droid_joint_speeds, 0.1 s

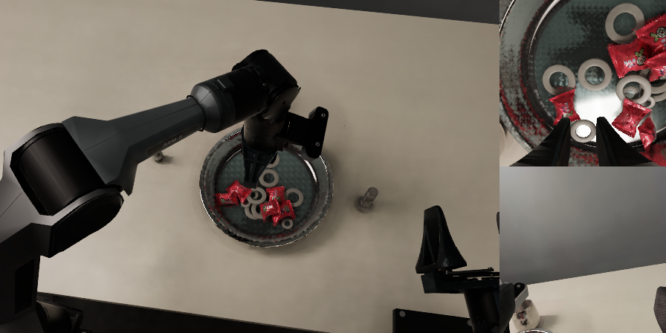R joints 11 1 -1 18 5 1, 180 -257 249, 98 20 4, 20 -93 -31, 100. L joints -37 122 -96 2 67 52, 317 4 82, 7 2 -100, -99 11 -7, 18. Camera -13 -19 741, 42 6 -91, 13 -99 0

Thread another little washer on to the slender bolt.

[0.00, 0.00, 0.00, 0.00, 0.00, 0.00, 0.00, 0.14, -0.26, 0.39, 0.16, -0.02, 0.42, 0.88]
